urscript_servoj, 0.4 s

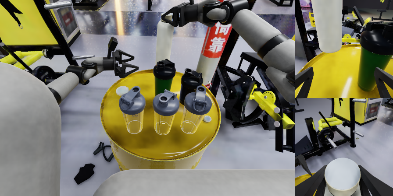R joints -53 23 -26 -78 43 28 -33, 720 -22 357, 57 78 -25, 81 -59 0, 43. L joints -35 35 -28 -67 44 -8 -67, 637 118 188, 27 -96 -12, -96 -27 1, 89. Torso joints 689. Base. Camera 63 59 545, 70 0 -71, 0 -100 1
servoj([-0.9313, 0.4064, -0.4494, -1.3572, 0.7534, 0.4885, -0.5815]) # right
rq_move(132) # right
servoj([-0.6153, 0.6054, -0.4940, -1.1740, 0.7650, -0.1476, -1.1700]) # left
rq_move(3) # left
set_torso([0.689])
set_base([0.000, 0.000, 0.0000])

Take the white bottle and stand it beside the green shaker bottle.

servoj([-0.9527, 0.3697, -0.4590, -1.3295, 0.7367, 0.5026, -0.5756]) # right
rq_move(255) # right
servoj([-0.6670, 0.4912, -0.4586, -1.0992, 0.6998, -0.1002, -1.1379]) # left
rq_move(0) # left
set_base([0.000, 0.000, -0.0003])
